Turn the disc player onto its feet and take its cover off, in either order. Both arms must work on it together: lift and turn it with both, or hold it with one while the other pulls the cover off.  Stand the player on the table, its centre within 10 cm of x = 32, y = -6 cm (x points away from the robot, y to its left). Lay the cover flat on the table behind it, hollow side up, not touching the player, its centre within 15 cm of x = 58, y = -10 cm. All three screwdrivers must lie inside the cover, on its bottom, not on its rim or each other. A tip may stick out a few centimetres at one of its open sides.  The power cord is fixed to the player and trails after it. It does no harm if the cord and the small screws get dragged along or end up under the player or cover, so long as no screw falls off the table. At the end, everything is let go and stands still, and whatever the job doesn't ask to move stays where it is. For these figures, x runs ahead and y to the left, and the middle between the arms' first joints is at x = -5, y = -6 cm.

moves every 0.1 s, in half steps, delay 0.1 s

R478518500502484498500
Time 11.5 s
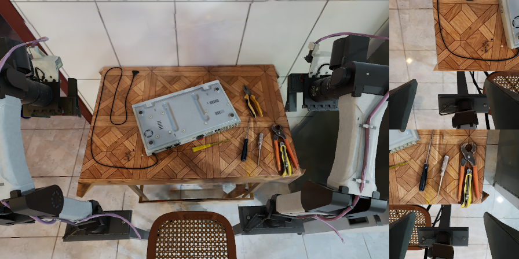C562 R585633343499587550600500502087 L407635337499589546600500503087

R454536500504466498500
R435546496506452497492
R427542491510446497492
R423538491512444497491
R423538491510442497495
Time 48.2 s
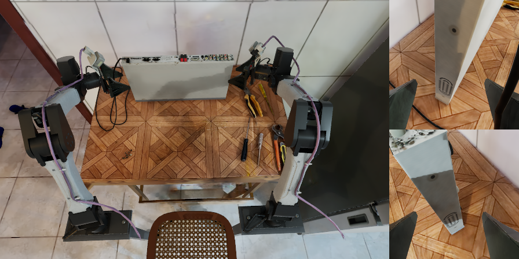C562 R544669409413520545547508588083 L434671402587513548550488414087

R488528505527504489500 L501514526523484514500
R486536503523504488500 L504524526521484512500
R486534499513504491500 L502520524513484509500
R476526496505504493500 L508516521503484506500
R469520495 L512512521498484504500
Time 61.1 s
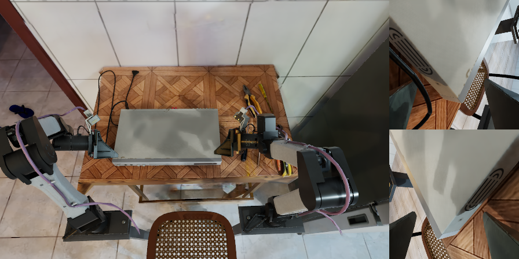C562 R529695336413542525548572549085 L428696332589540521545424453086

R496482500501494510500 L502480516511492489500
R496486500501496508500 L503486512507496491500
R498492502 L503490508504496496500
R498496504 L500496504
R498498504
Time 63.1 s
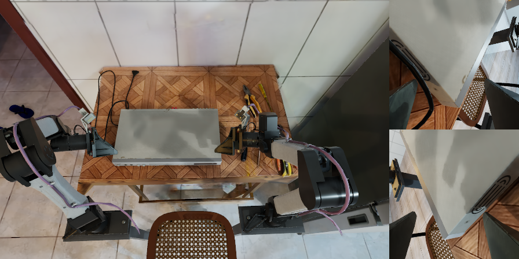C562 R528692337410537524544573552085 L428694334590535527544425451086

R470496483494490505500 L532490499497500494500
R465486467491484511500 L540478502494498484500
R464476459492478517500 L544470502494498476500
R457468446490470521500 L549466503493496471500
R454462436490464525500 L557460505495498464500
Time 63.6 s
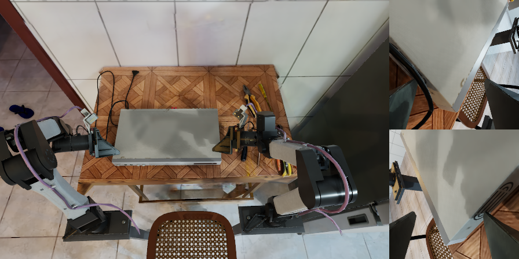C562 R527692337410537524544574551087 L430694334589536528545425451087

R447454427491458529500 L564456502492498461500
R447454427491456529500 L564456502492498461500
R447456427493456527500 L566456500492498461500
R447458429493458527500 L565432510496498458500
R447462431492460525500 L564408518502496458500
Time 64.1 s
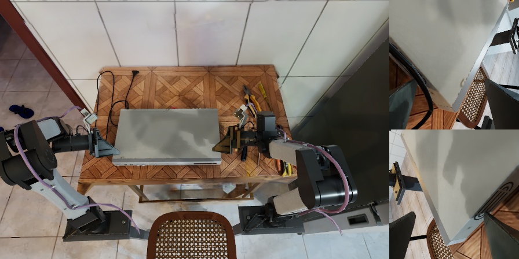C562 R527692337410537524544575550087 L430694334589536528545425452087

R449466431490460523500 L564394522502496458500
R449468431488460523500 L565380526506494455500
R451466430488460525500 L565374530508492453500
R451456430491460527500 L565376532510492453500
R451452430493460529500 L565386530507492451500
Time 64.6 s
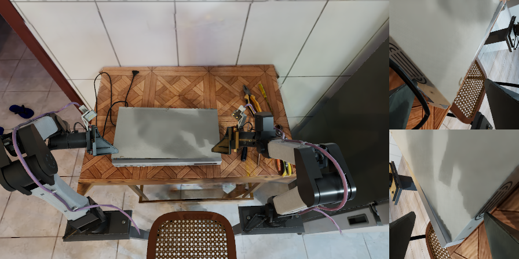C562 R526694337411539524546574549087 L430687333588539526547426452087

R451452430493460529500 L565388530507492451500
R451452430493460529500 L565388530507492451500
R451452430493460529500 L563396530507492451500
R451452430493460529500 L563398530507492451500
R451452430493460529500 L563398530509492451500
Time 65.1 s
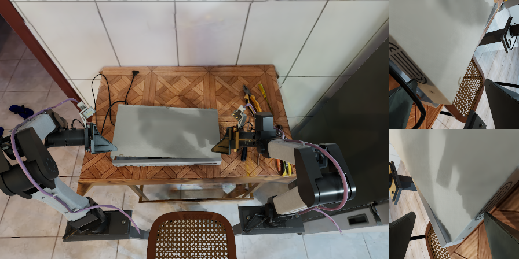C562 R526694337411540524546574549087 L430682333589538526546425452087

R451452430493460529500 L563402530507494451500
R451450428493458529500 L561410524506496453500
R449448427491458531500 L558420520504498457500
R449446427493456531500 L558432519504498461500
R449446427493456533500 L556440519504498461500
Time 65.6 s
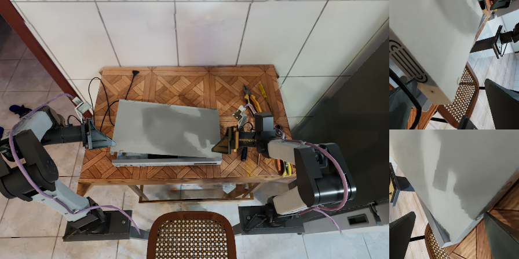C562 R527695338412541525548574548087 L431676334590533529543424452087

R449446427493456533500 L556442517503498464500
R449446427493456533500 L556446515503500464500
R449446427493456533500 L556446515501500464500
R447446427493456533500 L556448515501500464500
R449446427493456533500 L556448515501500464500
R449446427493456533500 L556448515501500464500
R454420442503458532500 L551462509499500470500
R460394456511460533500 L549474503496502474500
R460390458515460533500 L548476501494502475500
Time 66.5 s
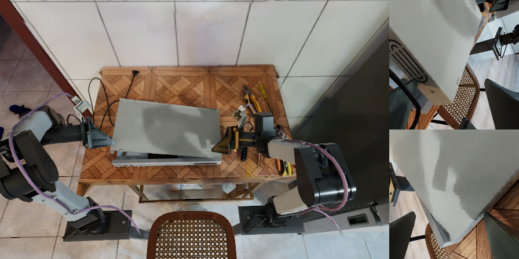C562 R527694337412542524548574547087 L431676335590532530544425450087

R460376458517460534500 L550474497492502475500
R462368455516458537500 L552472499494502475500
R464358457516460537500 L554466499495502472500
R464354457518460538500 L556460501495502470500
R462366459520460538500 L555458503497502470500
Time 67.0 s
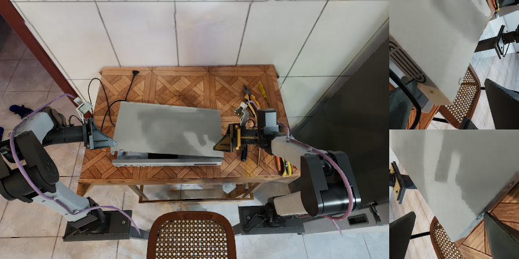C562 R528687337412542524548575546087 L432677335589535529545425452087

R462376455518460536500 L557458503497502470500
R463384447507460535500 L559458502499504470500
R458382462509466529500 L558432515497502470500
R450382481510470523500 L557406527497500472500
R449394475510470523500 L555408527497500472500
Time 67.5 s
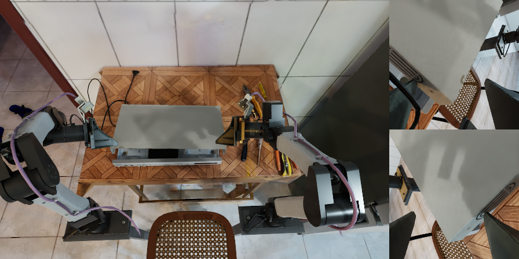C562 R529677341413541526549572549087 L433675336589536529546425453087

R446388477512470521500 L560390534503500472500
R439382476510470519500 L562378538505502471500
R441360490520468520500 L570354541511506471500
R444380477516466523500 L569374526509508467500
R446382477518464522500 L574370521511510465500
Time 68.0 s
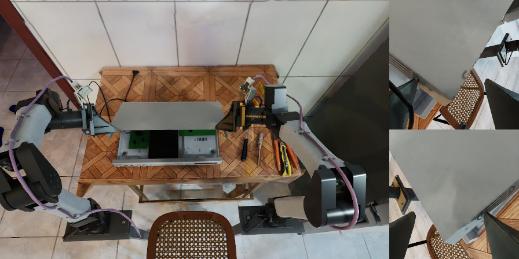C562 R529664350416543534554564554087 L434662344585540535553432449087

R448384479518464522500 L585372524511514465500
R447398473516462525500 L582382516509516465500
R450396477516462525500 L591378507509518465500
R450402483514462523500 L600384516511522465500
R450414477512462523500 L597394507509524465500
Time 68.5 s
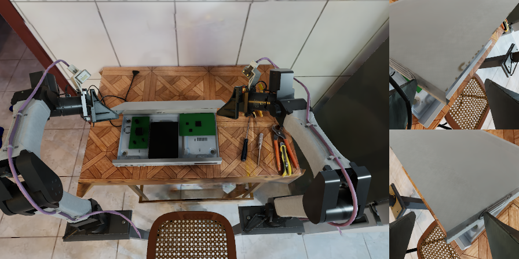C562 R530653358418541539557557559087 L436653354581541543559440447087

R450410481516460523500 L605396504505528465500
R449420469512460523500 L604406492503532464500
R451414489516462523500 L611402509513534467500
R452414499518462520500 L617408521515534468500
R447422497518462520500 L614414519513534471500
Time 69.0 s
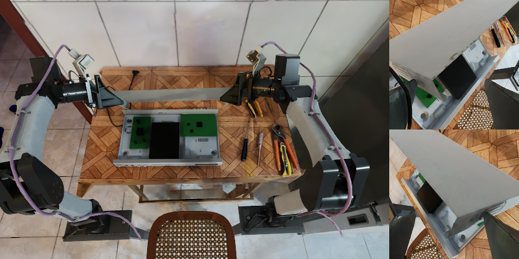C562 R533645369419538545559550564087 L440646364577540550564448444087

R444434499518462518500 L615428523511536473500
R440440504518462518500 L614440533516536476500
R438438506520462518500 L612444531516538480500
R436454508516460519500 L613464529510540481500
R433470509510458519500 L616478531506542479500
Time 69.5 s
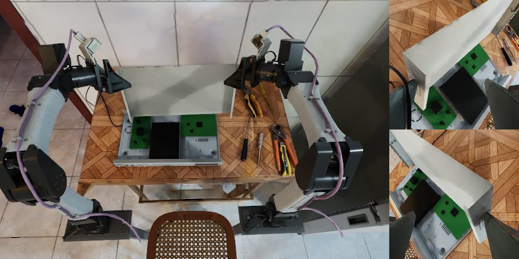C562 R537642383422536551563542566087 L444642378575536556567455440087

R428476503506458520500 L613488527504542480500
R423498491504458520500 L610506514504542480500
R418508482506458520500 L607514506506542481500
R417512474504458520500 L606520498506542481500
R414520482500458518500 L607530504500542482500
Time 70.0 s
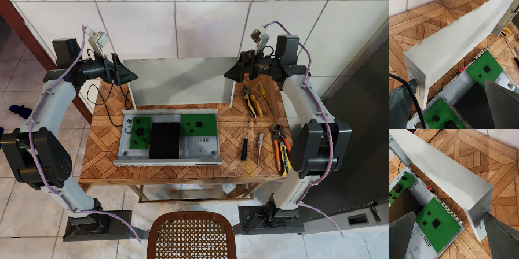C562 R539649396423534554564538567087 L446648391574532559567461437087

R409528493498460518500 L606538516496542484500
R405524499498460518500 L607534522496540484500
R404504509502462516500 L606514534502540484500
R405490513504464516500 L606498538507538485500
R403494513504464516500 L608502536505538485500
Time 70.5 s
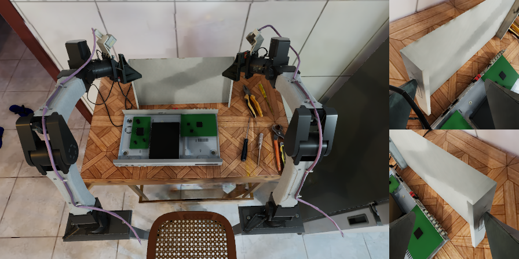C562 R539660408423534554564538567087 L446658403574533559568460438087

R403506511501464514500 L608512536505538485500
R401514514501466514500 L606520538505536487500
R400516510501466514500 L608522532505536487500
R400526508501466512500 L607530530505536487500
R400532506501468512500 L607536530505534487500
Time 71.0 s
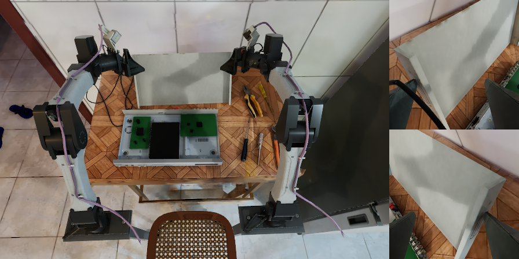C562 R538667422424532556564536568087 L446666417573532560568462437087

R400532502501468512500 L607536526505534489500
R400540500499468512500 L608542520505534489500
R399544498501468512500 L608548518507532489500
R399542494501468510500 L608544514507532489500
R398550482497470510500 L609554504503534490500
